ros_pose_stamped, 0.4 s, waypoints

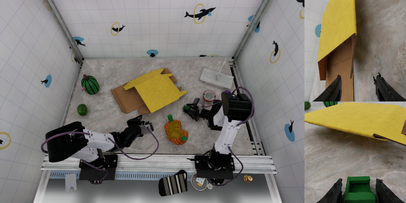R 317 -188 33, 48 85 -23, 87 -50 -3, 40. L 221 83 70, 83 -33 -44, -53 -28 -80, 39. Camera -165 -14 946, 50 4 -87, 2 -100 -3
right_pose: {position: {x: 0.3170, y: -0.1878, z: 0.0333}, orientation: {x: -0.684, y: -0.386, z: -0.530, w: 0.318}}
right_gripper: {position: 0.0397}
left_pose: {position: {x: 0.2215, y: 0.0834, z: 0.0699}, orientation: {x: -0.630, y: 0.570, z: -0.494, w: 0.187}}
left_gripper: {position: 0.0389}

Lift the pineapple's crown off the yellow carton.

right_pose: {position: {x: 0.3170, y: -0.1878, z: 0.0344}, orientation: {x: -0.682, y: -0.388, z: -0.533, w: 0.317}}
right_gripper: {position: 0.0276}
left_pose: {position: {x: 0.2216, y: 0.0834, z: 0.0701}, orientation: {x: -0.630, y: 0.569, z: -0.494, w: 0.187}}
left_gripper: {position: 0.0381}
